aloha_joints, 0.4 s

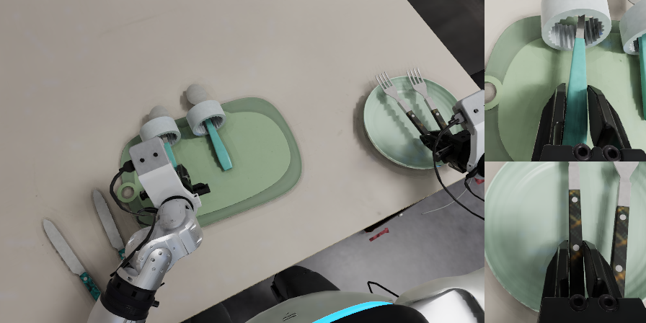R joints 0 -95 59 18 99 -19 28, 233 -391 34, 76 7 -65, 9 -100 -1, 12. L joints -31 32 -37 -14 -83 36 63, 347 62 42, 76 -11 -64, -7 -99 8, 19. Camera 86 39 675, 34 -14 -93, -38 -92 0
[-0.542, 0.561, -0.648, -0.250, -1.441, 0.629, 1.091, 0.23, 0.003, -1.651, 1.031, 0.306, 1.726, -0.325, 0.490, 0.14]

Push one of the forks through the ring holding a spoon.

[-0.627, 0.422, -0.718, -0.016, -1.273, 0.546, 1.112, 0.00, 0.029, -1.820, 1.019, 0.127, 1.800, -0.325, 0.474, 0.00]
